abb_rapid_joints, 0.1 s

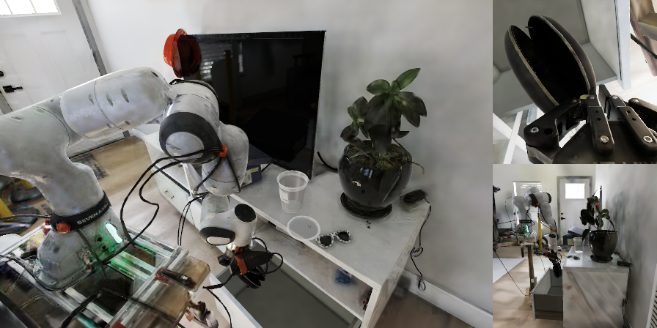R joints -64 74 11 -120 -3 182 -109, 270 -226 333, 2 28 -96, -80 58 15, 11. Camera -203 -629 1168, 73 45 -52, 48 -88 -9
MoveAbsJ [-63.8,74.4,11.5,-119.6,-3.1,181.7,-109.4], vmax, fine, tool0;
g_MoveTo 10.9;

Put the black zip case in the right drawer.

MoveAbsJ [-66.3,84.3,12.6,-107.0,-2.8,175.1,-108.6], vmax, fine, tool0;
g_MoveTo 0.0;
